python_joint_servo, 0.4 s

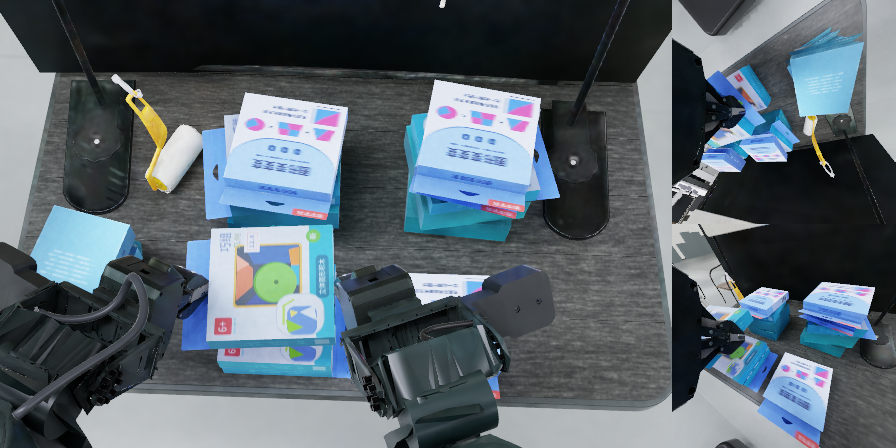R joints -27 -22 71 -110 -118 -53 -57, 445 21 160, 59 28 -76, -72 -24 -65, 0. L joints -18 57 -54 -122 144 -29 42, 446 171 160, 56 -33 -76, 70 -30 64, 0. Camera 163 29 907, 42 1 -91, 2 -100 0
right.servo_j([-0.472, -0.390, 1.240, -1.923, -2.067, -0.929, -1.003])
right.gripper.move(0.000)
left.servo_j([-0.313, 0.986, -0.940, -2.127, 2.508, -0.500, 0.725])
left.gripper.move(0.000)

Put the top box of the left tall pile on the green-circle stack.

right.servo_j([-0.408, -0.340, 1.214, -1.773, -2.120, -0.856, -0.856])
left.servo_j([-0.316, 0.919, -0.987, -1.950, 2.491, -0.396, 0.633])
